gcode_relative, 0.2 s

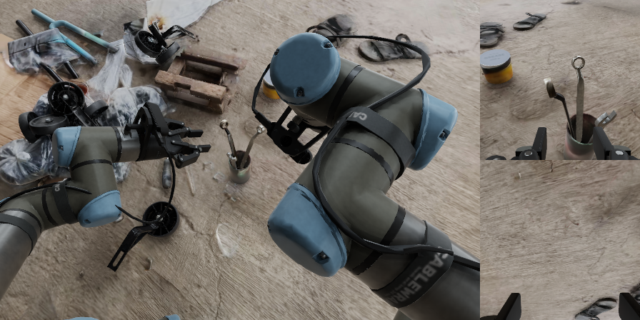R 442 -183 370, 30 -36 -88, 77 64 0, 88. L 503 95 219, 34 -78 -52, -90 -42 5, 46. Camera 108 7 895, 45 -1 -89, -2 -100 0

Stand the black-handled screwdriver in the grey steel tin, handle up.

T1 G91 G1 X-1.1 Y-2.9 Z2.3
T2 G91 G1 X0.4 Y0.0 Z-0.3 A0.0 B0.0 C0.0 S46.1
